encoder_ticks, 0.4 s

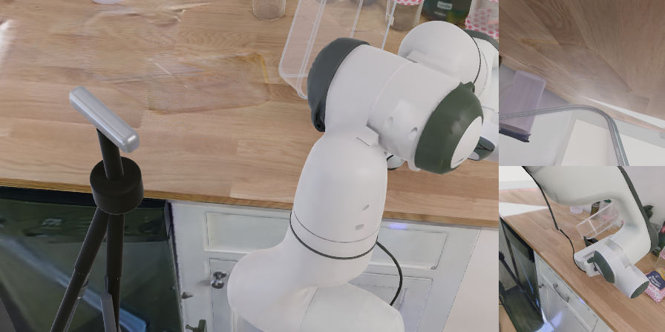R joints -24 11 -11 -133 75 86 59, 492 -28 133, 34 93 -11, -90 29 -33, 3. Camera -571 47 1235, 63 5 -78, 7 -100 0
1776,2168,1920,532,2901,3028,2721,3

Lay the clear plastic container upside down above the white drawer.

1772,2098,1904,451,2863,3030,2992,0
